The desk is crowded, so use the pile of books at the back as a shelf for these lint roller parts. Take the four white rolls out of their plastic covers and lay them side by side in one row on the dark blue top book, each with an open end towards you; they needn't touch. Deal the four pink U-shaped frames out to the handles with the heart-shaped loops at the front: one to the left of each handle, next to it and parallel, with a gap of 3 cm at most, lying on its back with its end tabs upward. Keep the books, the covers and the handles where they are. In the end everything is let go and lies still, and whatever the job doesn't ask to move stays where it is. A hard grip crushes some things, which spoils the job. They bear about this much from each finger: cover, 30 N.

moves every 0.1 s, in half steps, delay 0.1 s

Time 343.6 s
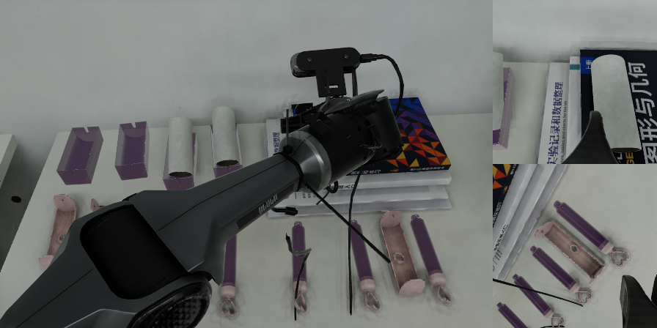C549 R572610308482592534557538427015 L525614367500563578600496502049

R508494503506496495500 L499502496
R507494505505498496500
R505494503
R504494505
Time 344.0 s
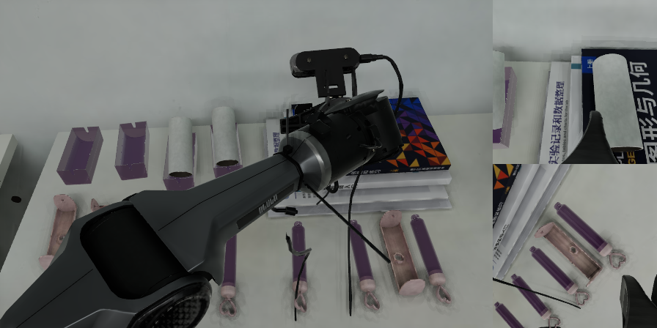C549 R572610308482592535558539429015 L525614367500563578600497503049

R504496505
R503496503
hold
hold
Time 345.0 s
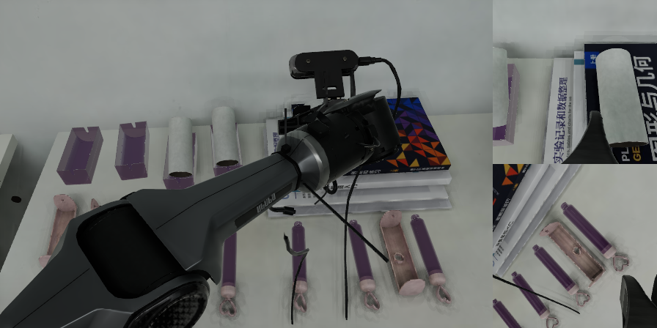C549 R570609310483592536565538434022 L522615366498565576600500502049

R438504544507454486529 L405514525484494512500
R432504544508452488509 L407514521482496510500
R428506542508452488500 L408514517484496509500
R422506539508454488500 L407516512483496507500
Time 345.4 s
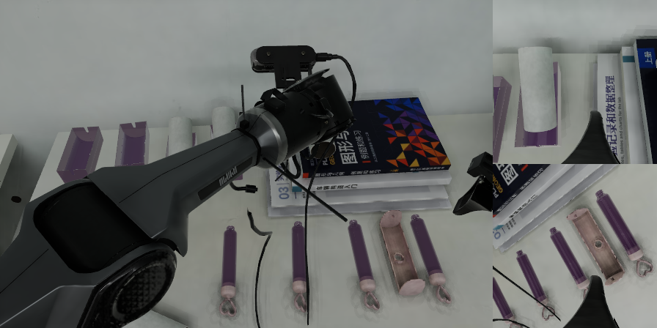C549 R561609316480591535582535455058 L507617370491572569600507505049

R418508534509454486500 L409516508484498506500
R416508531511454488500 L410514507483498505500
R415510527509454489500 L413512504484498503500
R413510523509456489500 L412512503484498503500
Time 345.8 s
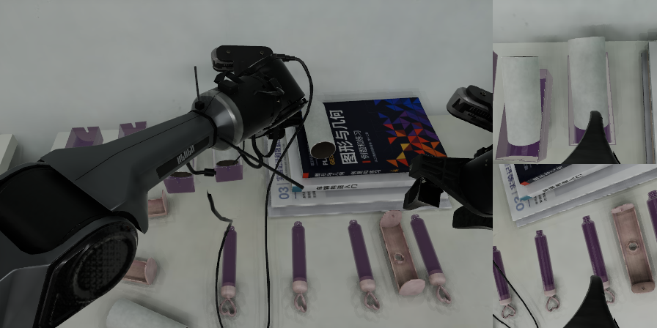C549 R548610321477591534593531480058 L492620370486578561599512507049

R411512517509456489500 L414512499483498502500
R411512511511458491500 L412512497484500500500
R410514507511458491500 L413512492484500500500
R410514504509460492500 L413512489486498499500
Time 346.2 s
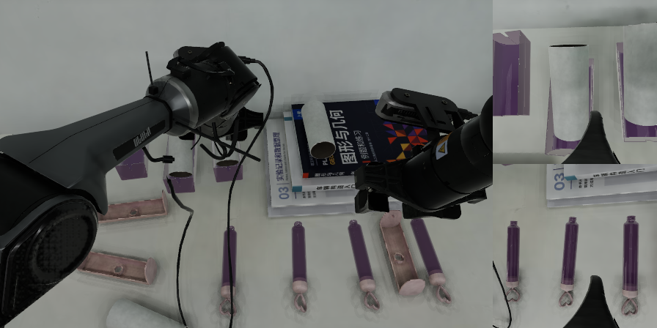C549 R534612323474591533596526506058 L477622369483584552599515507049

R409514500510460494500 L415512485485498498500
R409516497510462494500 L415510482485498498500
R410516491510462494500 L416510478486498496500
R412516487510462494500 L418510476486498496500
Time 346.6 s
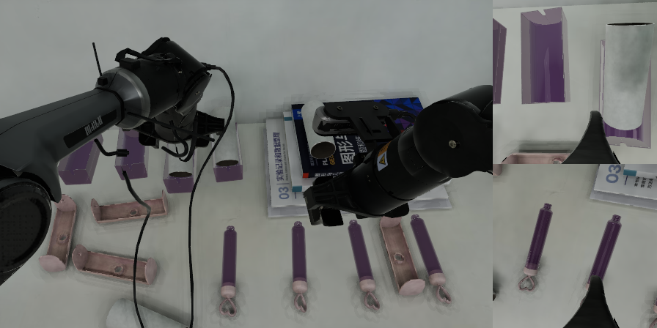C549 R520614322470590532593521528058 L463623366482589543598516507049

R410516483510462494500 L420510472486498493500
R411516480512464495500 L420510469486498493500
R412516476510464496500 L421510465488498492500
R415518473510464496500 L422510462489498491500
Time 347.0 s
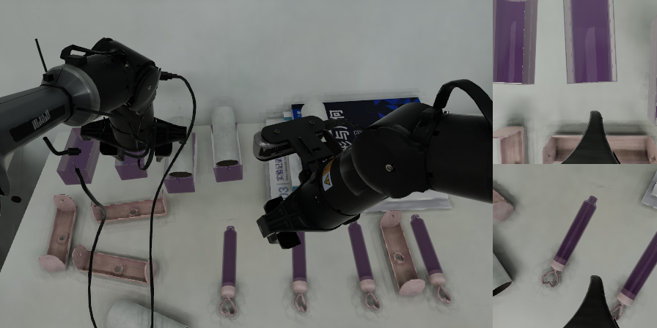C549 R506617319466589530586516549058 L450625360484593534599515507049

R417518469510466496500 L425510460489498491500
R417518466510466496500 L426510456489498491500
R417518463510466496500 L431510452491496489500
R418518461511466498500 L431508449491496487500
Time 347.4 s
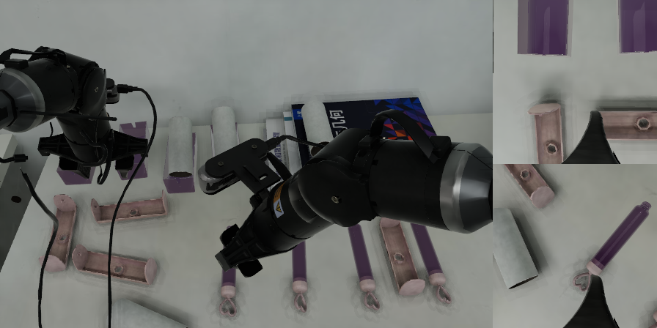C549 R494620314462588528575511566058 L438626352487596526599511507049

R419520457511466498500 L434508446492496485500
R422520454510468499500 L437508443494496487500
R427518453510470499500 L444508445495496488500
R435516456509472498500 L453506453498496489500
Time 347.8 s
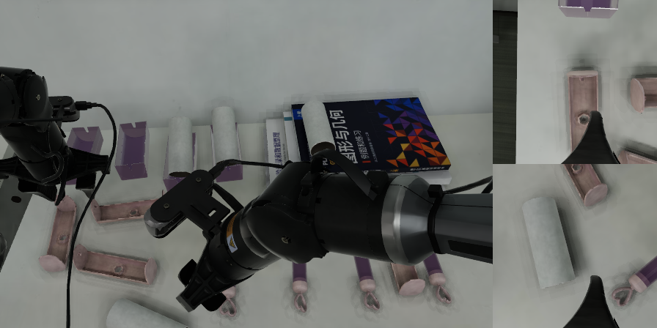C549 R482623307458587525561506579058 L427627343493598520599505509049

R449512463507478499500 L467506465499496490500
R459512469506482500500 L476504476502496493500
R466510474506486500500 L483504483502496496500
R469510477504488499500 L485502486502496496500
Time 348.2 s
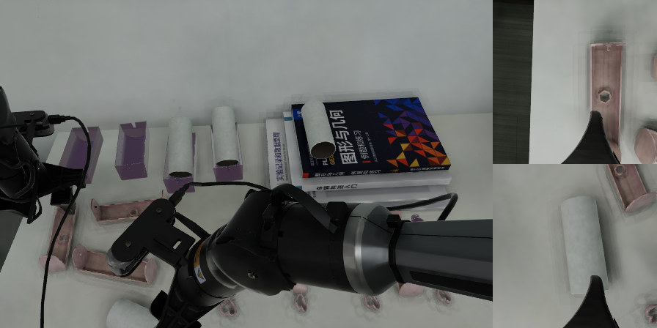C549 R474625301456587523551503586058 L422627336498598517599501510049

R472508480503490500500 L487502488
R478506484503492500500 L489502491
R482506486501492502500 L490502495
R482506486501494502500 L493504498
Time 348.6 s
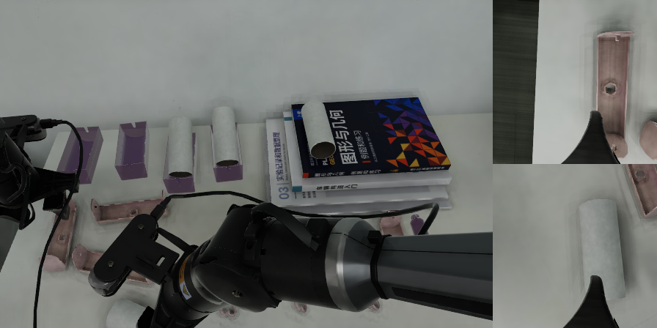C549 R471626298455586522546501589058 L421627334499599517599499511049

R480506486501494502500 L494502500
R480506483500494500500 L496502501
R482504486 L496502501
R488504492 L496502501
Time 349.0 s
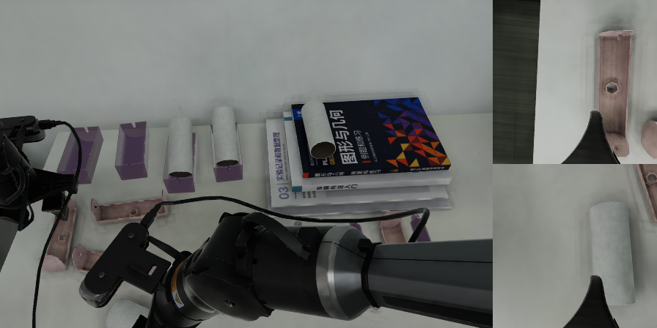C549 R469627297454586522543500590058 L420628334499598517599499511049

R493504495
R496504495
R498504494
R498504494
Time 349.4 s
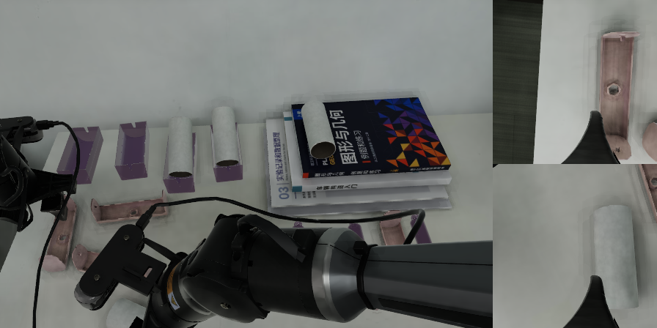C549 R468627296453586522542500591058 L420628334499598518599499512049

R498504494
R499504496
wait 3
R493520504 L500526503499500498500
R484538506 L501552504497500497500
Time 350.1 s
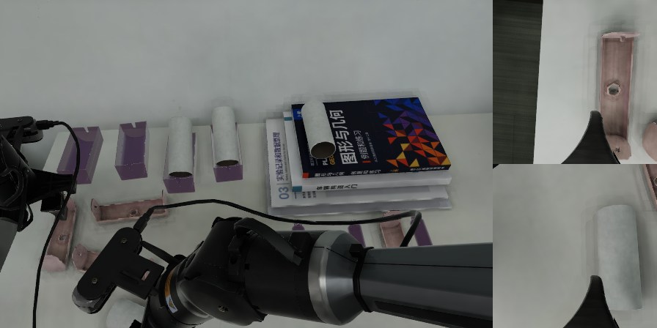C549 R468627296454586521542500591058 L420628334499598518599499512049

R475554511 L500572506
R469560514500502503500 L500582506
R469554514501504504500 L498576507
R471546512502504506500 L498568507
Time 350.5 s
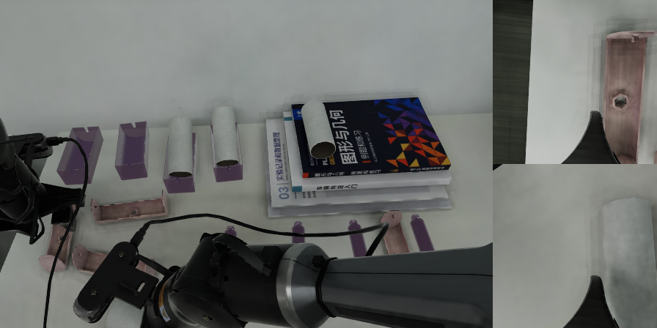C549 R465637297456587520542500591058 L420638335500598518599498512049

R475532511502502506494 L500554506497500500494
R480522510502500506494 L500542503497500500494
R487508509501500504488 L501526502497500500488
R490500506501500504488 L503516500500502500488
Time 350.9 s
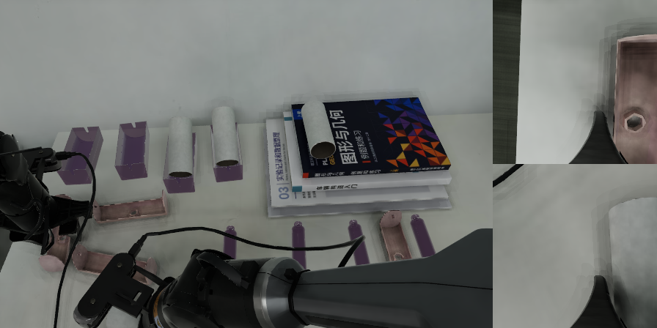C549 R462643298455587521543501590051 L420645336500598517599498512042

R494496505503498503488 L503512497500502500488
R495496507503498503488 L503510497500500500488
R497498505503498503488 L503508497499500498488
R497498505503498503488 L503508497497500500488
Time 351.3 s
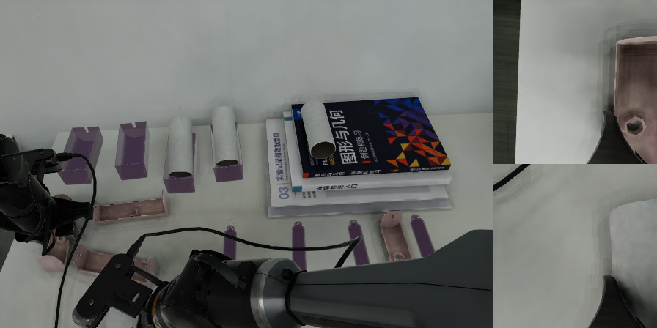C549 R462644298455587521542500591040 L419646336500598518599498512031

R498486504503500503488 L502494499499500498494
R501476502501500502494 L502480499499500498494
R504460499501500502494 L502462496499500498494
R509444498500500500494 L502442496498500501504
